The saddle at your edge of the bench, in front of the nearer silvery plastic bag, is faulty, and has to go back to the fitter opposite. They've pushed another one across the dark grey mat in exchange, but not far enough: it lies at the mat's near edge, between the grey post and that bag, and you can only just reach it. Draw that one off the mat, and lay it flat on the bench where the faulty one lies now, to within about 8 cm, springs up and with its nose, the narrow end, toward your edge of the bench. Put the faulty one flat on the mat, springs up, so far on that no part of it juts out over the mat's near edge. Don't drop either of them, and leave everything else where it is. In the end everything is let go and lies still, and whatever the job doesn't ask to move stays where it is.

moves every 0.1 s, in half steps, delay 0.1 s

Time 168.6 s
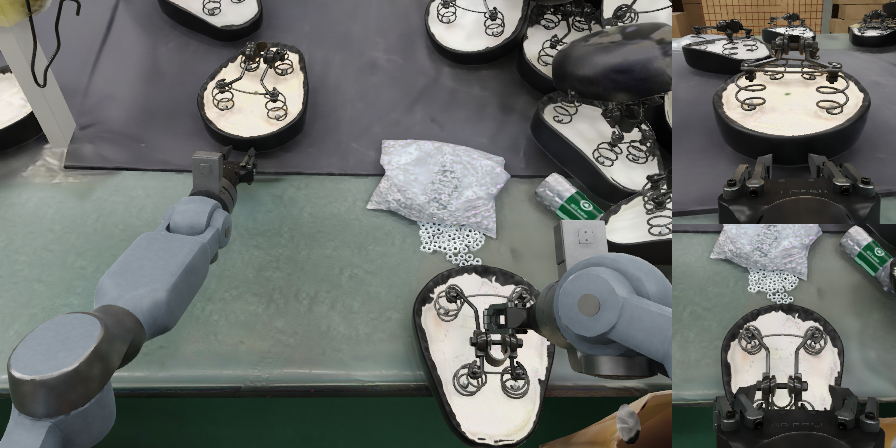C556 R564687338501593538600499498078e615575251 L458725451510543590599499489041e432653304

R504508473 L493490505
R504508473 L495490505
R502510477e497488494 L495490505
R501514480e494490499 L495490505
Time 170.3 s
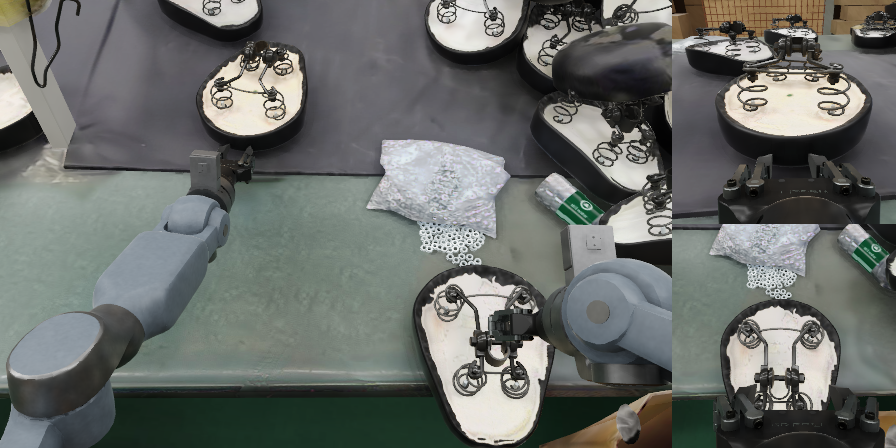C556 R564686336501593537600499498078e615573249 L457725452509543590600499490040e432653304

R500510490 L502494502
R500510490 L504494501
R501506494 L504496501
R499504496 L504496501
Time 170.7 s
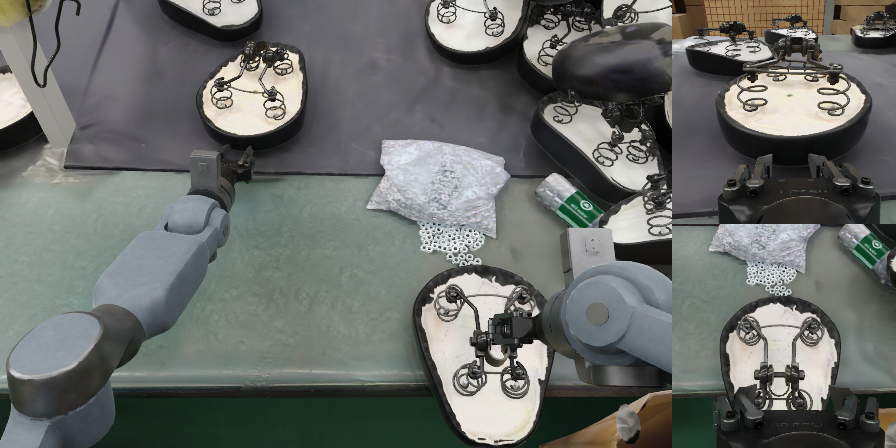C556 R564687335501593536600499498078e615573249 L457725452509543590600499490040e431653304

L502496502
L502496502
L502496502
L502496502
L503492491
L501490482
L501486459498500498500
L508486438
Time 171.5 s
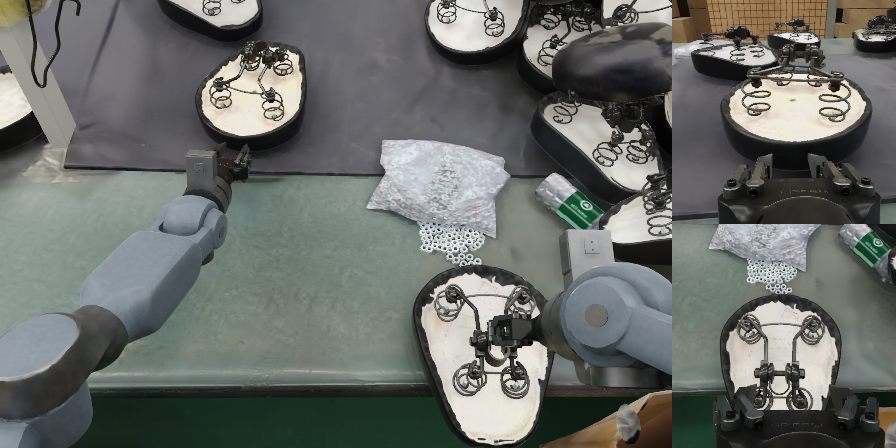C556 R564688334501593535600499499078e615573249 L454720450507541591600500492040e421651302

L512480417492506499500
L516476404488506500500
L510464405486506500500
L513454411486506498500e417486455
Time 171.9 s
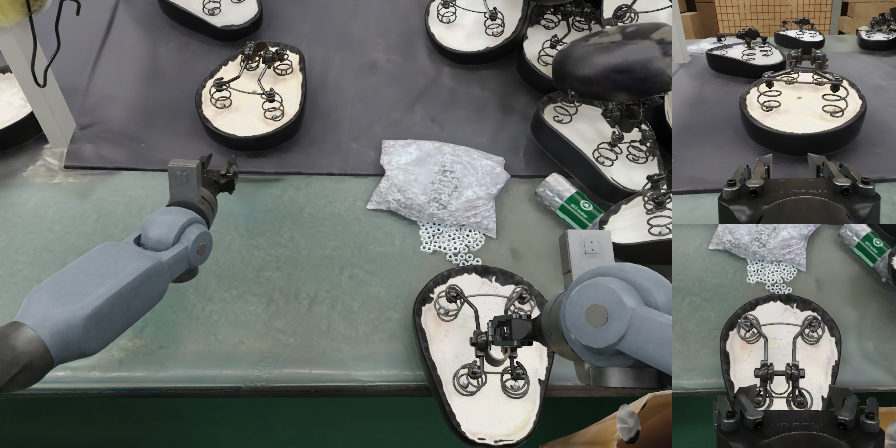C556 R564688334501593535600499499078e615573249 L451714434507547588600500492040e401648296

L511462433490504500500e443496463
L512482449492504499500
L510510466492504499500
L503514483
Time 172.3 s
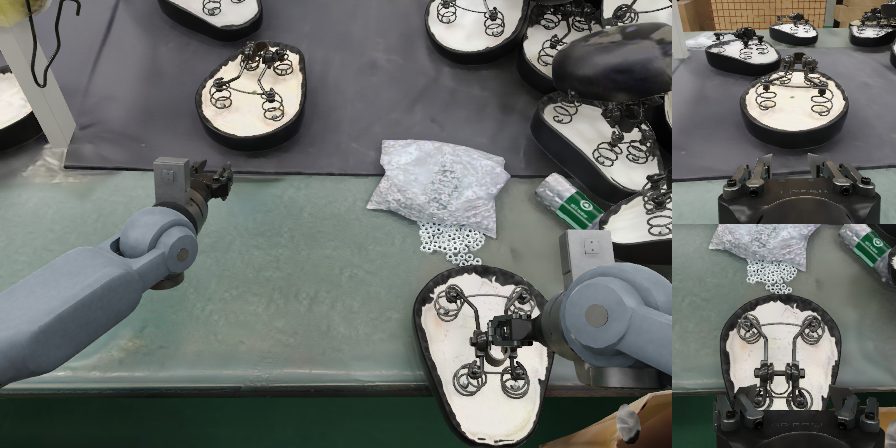C556 R564688334501593535600499499078e615573249 L452705425509550586600498491040e391645291

L502518489
L502518489
L503518491
L501518492
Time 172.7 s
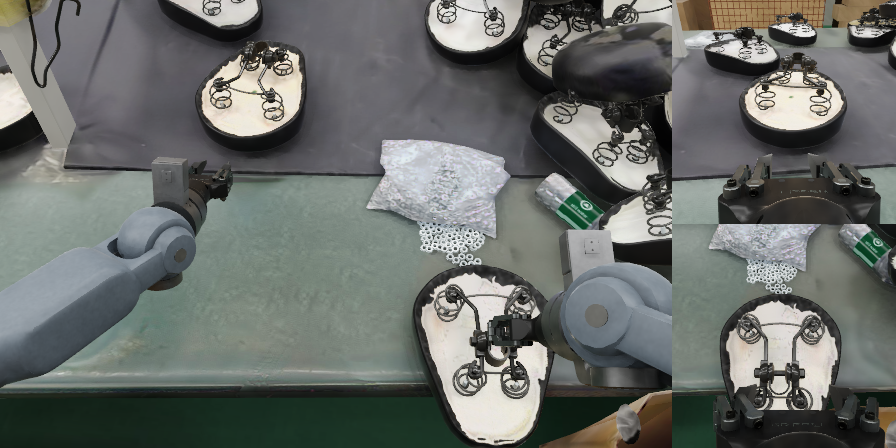C556 R564688334501593535600499499078e615573249 L452705425509550586600498491040e390645291

L501518492
L501518492
L501518492
L501514494
L501510496
L501506496
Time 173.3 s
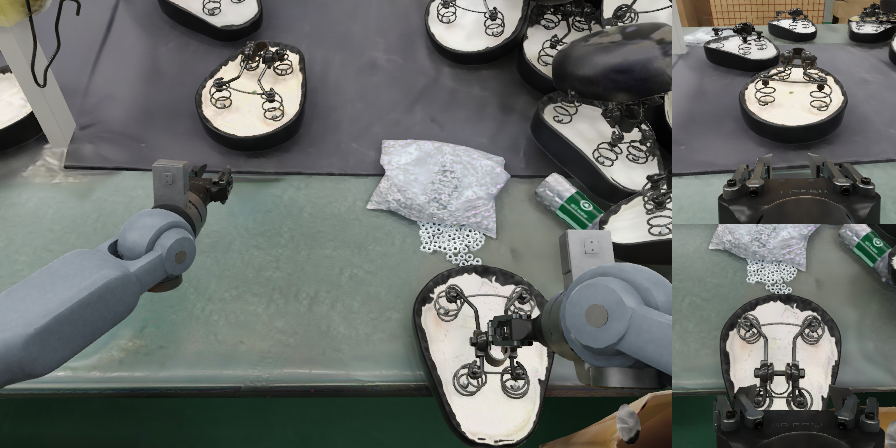C556 R564688334501594535600499499078e615573249 L452707424509552585600498491040e390645290

L502504498
hold
hold
hold
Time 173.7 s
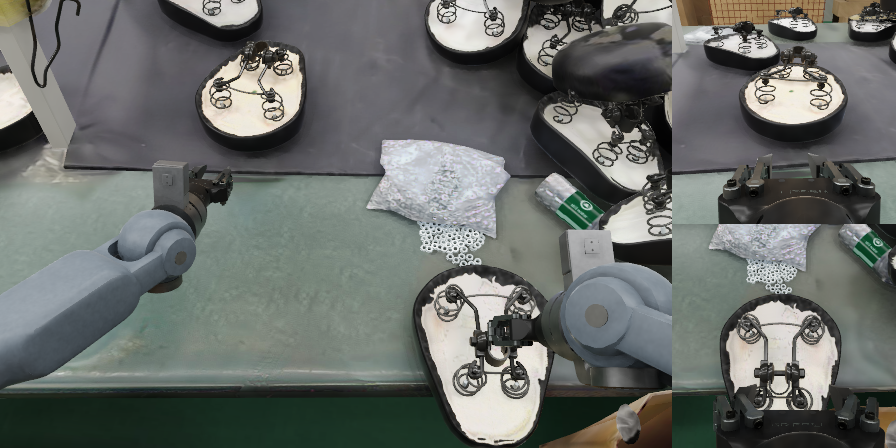C556 R564688334501594535600499499078e615573249 L452707424509552585600498491040e390645290

hold
hold
hold
hold
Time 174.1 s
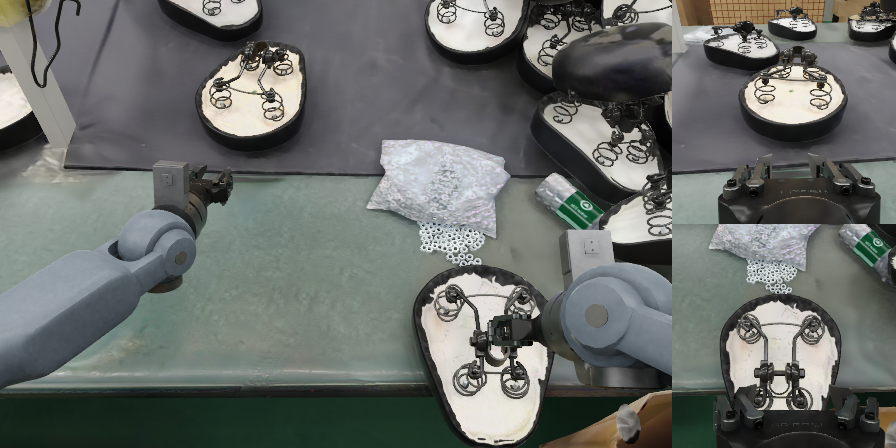C556 R564688334501594535600499499078e615573249 L452707424509552585600498491040e390645290

hold
hold
hold
hold
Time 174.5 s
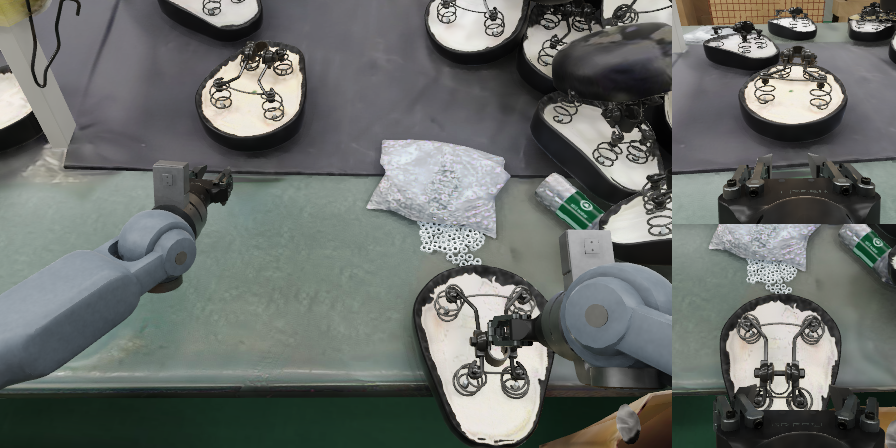C556 R564688334501594535600499499078e615573249 L452707424509552585600498491040e390645290

hold
hold
hold
hold
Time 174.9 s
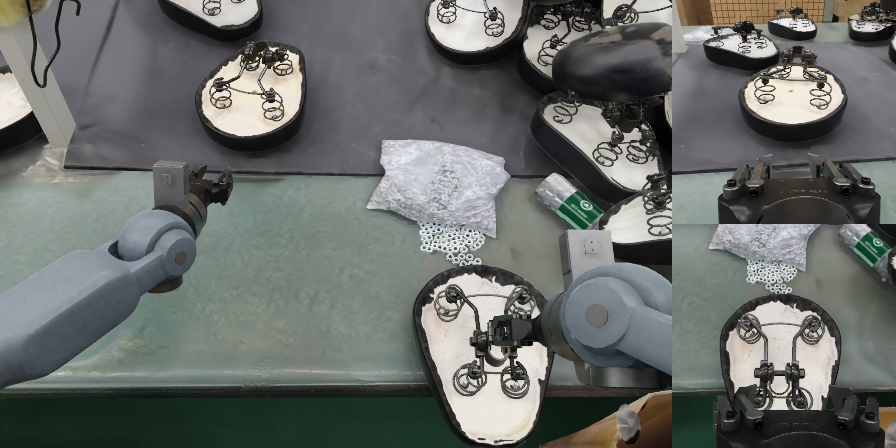C556 R564688334501594535600499499078e615573249 L452707424509552585600498491040e390645290

done
